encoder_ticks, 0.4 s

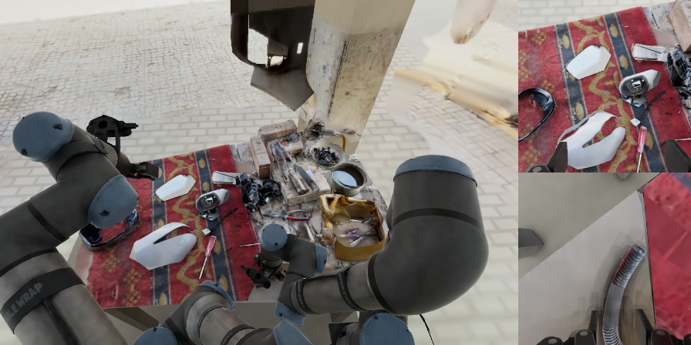R joints -24 -100 -145 -25 90 -77, 259 -24 22, 0 0 -100, 61 79 0, 36. L joints -45 -54 -110 -86 71 42, 374 335 474, 46 -1 -89, -1 -100 1, 87. Camera -73 33 1000, 65 -3 -76, -5 -100 0
1772,915,393,1763,3071,1174,36,1536,1436,791,1069,2852,2525,87

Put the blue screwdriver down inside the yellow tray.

1684,972,479,1619,3072,1289,36,1536,1436,791,1069,2852,2525,88
